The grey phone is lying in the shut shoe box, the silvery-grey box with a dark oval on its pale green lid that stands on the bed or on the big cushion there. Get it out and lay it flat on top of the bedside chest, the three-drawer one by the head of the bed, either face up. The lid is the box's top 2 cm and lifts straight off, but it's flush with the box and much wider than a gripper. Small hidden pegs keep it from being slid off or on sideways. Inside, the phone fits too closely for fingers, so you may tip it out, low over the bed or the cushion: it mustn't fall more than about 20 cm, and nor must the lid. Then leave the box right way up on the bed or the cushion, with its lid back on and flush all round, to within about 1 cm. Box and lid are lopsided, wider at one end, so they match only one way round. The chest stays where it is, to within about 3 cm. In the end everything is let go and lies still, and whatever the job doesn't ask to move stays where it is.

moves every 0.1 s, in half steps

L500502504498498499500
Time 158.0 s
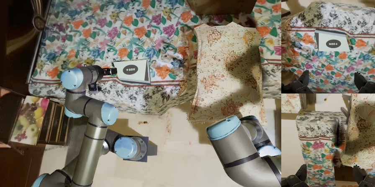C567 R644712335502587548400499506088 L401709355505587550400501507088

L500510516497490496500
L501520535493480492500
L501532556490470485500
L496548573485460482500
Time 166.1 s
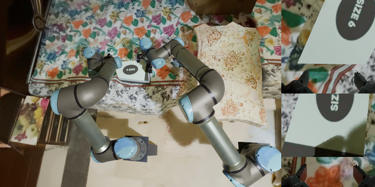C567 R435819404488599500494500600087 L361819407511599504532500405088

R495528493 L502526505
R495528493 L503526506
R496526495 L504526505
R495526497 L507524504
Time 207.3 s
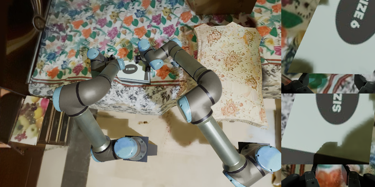C567 R432821404489599499494500600048 L364824407511599504533500405088

R491508492 L509506500
R491508492 L509506500
R490508494 L509504500
R491508492 L509506500
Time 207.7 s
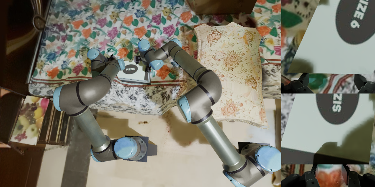C567 R432822404489599499494500600048 L364825407511599504533500405088

R491506492 L509504500
R490502494 L509502500
R490500494 L509500500
R490500494 L509500500
R491500492 L509500500
R491500492 L509500500
R491502492 L509500500
R491500492 L509500500
R498500492 L502500501
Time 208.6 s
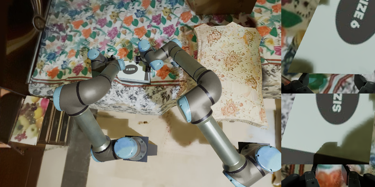C567 R432822404489599500494500600048 L364825407511599504533500405088

R507500492 L493500501
R511494492 L487494502
R515486497 L481488501
R525452500 L469464501
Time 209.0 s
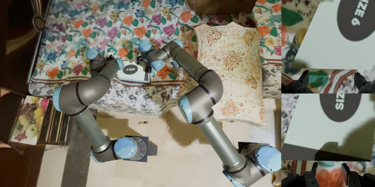C567 R434822402488599499494500600048 L362825408511599503532500405088

R533424498 L453444501
R531428499 L459446504
R521458500 L475470504
R512480500 L489486503
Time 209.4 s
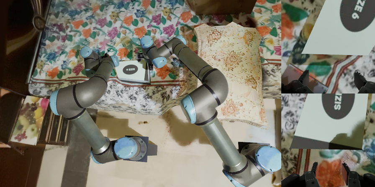C567 R439811402488599499494500600048 L355818408511599503532500405088

R512480500 L488486500
R510480499 L490486501
R509482500 L490486501
R507486499 L492488502
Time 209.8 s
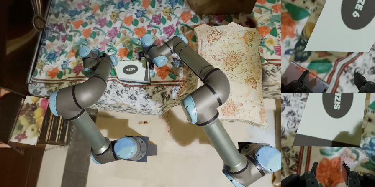C567 R440808402488599499494500600048 L353816408511599503532499405088

R507486499 L493490501
R507488499 L495488502
R507488499 L495488502
R507490499 L495490502
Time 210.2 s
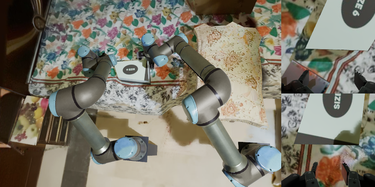C567 R441806402488599499494500600048 L352815408511599503532499405088

R505490498 L495490502
R504490500 L496492500
R504492500 L496492500
R504492500 L496492500
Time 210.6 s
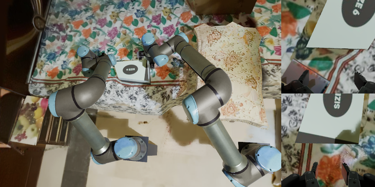C567 R442805402488599499494500600048 L351815408511599503532499405088

R504492500 L497492501
R504492500 L497492501
R504492500 L496492503
R503492499 L496490503
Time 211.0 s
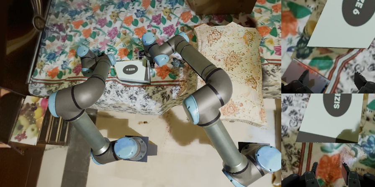C567 R442804402488599499494500600048 L351814408511599503532500405088

R503492499 L497492501
R504494500 L498492499
R504494500 L497492501
R504494500 L497492501
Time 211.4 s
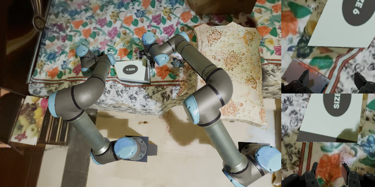C567 R443803402488599499494500600048 L350814408511599503532500405088

R503492499 L497492501
R503494499 L497494501
R503496499 L497494501
L499494502
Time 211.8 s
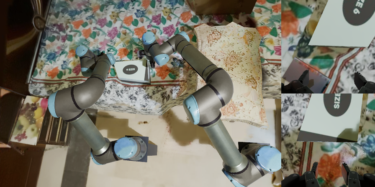C567 R443803402488599499494500600048 L350813408511599503532500405088

L500496500
L500496500
L500496500
hold
hold
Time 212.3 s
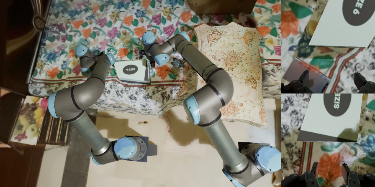C567 R443803402488599499493500600048 L350813408511599504532500405088

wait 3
L499502502503506499500
L498506503503512499500
L494508506504518500500
L493514508505522503500
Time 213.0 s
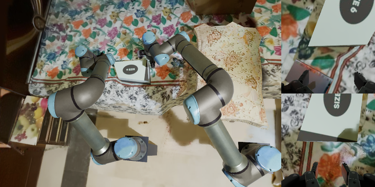C567 R443803402488599499493500600048 L349813409512599505525502403088

L491516511508526502500
L491522511508532502500
L490524510508536502500
L488524514509542505500
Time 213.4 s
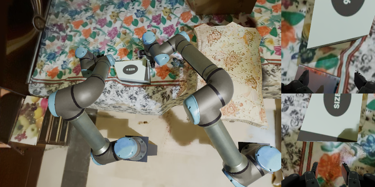C567 R443803402488599499493500600048 L348816411511599508504508400088

L487524516510544506500
L487526516512548507500
L486528517512550507500
L485530515512552507500
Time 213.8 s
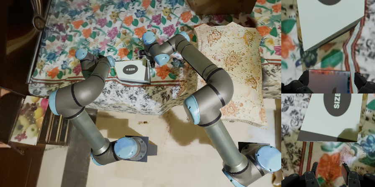C567 R443803402488599499493500600048 L345820414510599512474515405088

L485532515513554510500
L484530516515556511500
L485532515514558512500
L483532514512556511500
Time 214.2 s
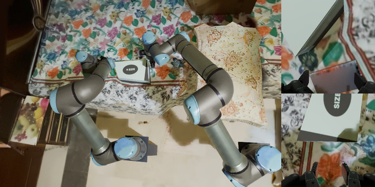C567 R443803402488599499493500600048 L342824417509598518441520421088

L485530515514556512500
L483530514514556512500
L483528514513556514500
L485530510510554515500
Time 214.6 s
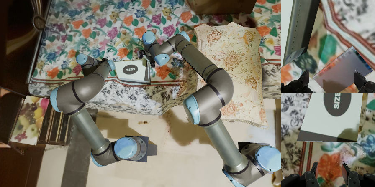C567 R443803402488599499493500600048 L339829420508597523416520449088

L486528513512554516500
L484528512512552516500
L485526510512548516500
L487524507510544515500
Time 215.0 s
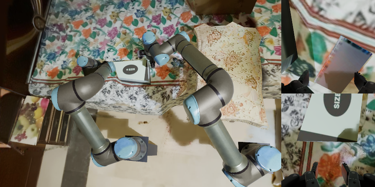C567 R443803402488599499493500600048 L337832422507596527404514476088

L489522508508542514500
L489524503507540513500
L491522504507536513500
L491518504508530511500
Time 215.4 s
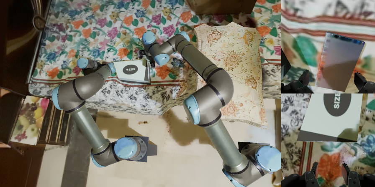C567 R443803402488599499493500600048 L335835423506595531400506501088

L494516503506524510500
L496514500503520506500
L497512498502516505500
L498512499501510503500
